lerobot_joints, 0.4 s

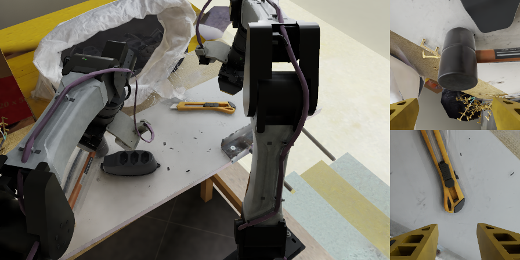R joints -35 110 92 -62 -10 -70, 343 -440 102, 23 4 -97, 57 -82 10, 36. L joints -47 140 136 -73 -27 99, 410 -101 105, 47 16 -87, -56 82 -15, 67. Camera -123 2 701, 51 -37 -78, -59 -81 0
{"right_j1.pos": -35.2, "right_j2.pos": 109.8, "right_j3.pos": 91.8, "right_j4.pos": -62.2, "right_j5.pos": -9.6, "right_j6.pos": -69.8, "right_grip.pos": 38, "left_j1.pos": -47.1, "left_j2.pos": 139.8, "left_j3.pos": 135.8, "left_j4.pos": -72.9, "left_j5.pos": -26.9, "left_j6.pos": 99.5, "left_grip.pos": 71}

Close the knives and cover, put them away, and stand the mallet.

{"right_j1.pos": -29.6, "right_j2.pos": 116.1, "right_j3.pos": 91.1, "right_j4.pos": -57.2, "right_j5.pos": -9.7, "right_j6.pos": -81.7, "right_grip.pos": 38, "left_j1.pos": -45.8, "left_j2.pos": 129.9, "left_j3.pos": 125.9, "left_j4.pos": -69.8, "left_j5.pos": -19.4, "left_j6.pos": 82.5, "left_grip.pos": 27}
